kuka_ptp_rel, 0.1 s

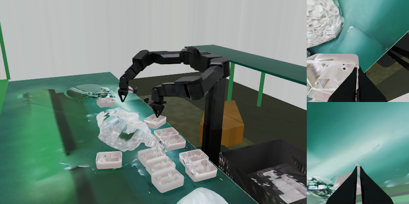R joints -84 35 100 -80 55 66 -44, 527 -255 54, 10 -4 -99, 44 90 1, 6. L joints 82 -39 -102 107 82 15 -75, 400 146 68, 2 1 -100, -82 -57 -2, 2. Camera 998 1680 765, -33 -88 -34, -94 35 0

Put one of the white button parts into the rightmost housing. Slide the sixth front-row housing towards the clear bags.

R: PTP_REL {A1 -0.05, A2 -0.08, A3 0.03, A4 0.14, A5 0.02, A6 -0.04, A7 -0.07}
R: GRIP(0.0)
L: PTP_REL {A1 0.38, A2 0.03, A3 0.15, A4 0.11, A5 0.11, A6 -0.02, A7 -0.40}
L: GRIP(0.0)
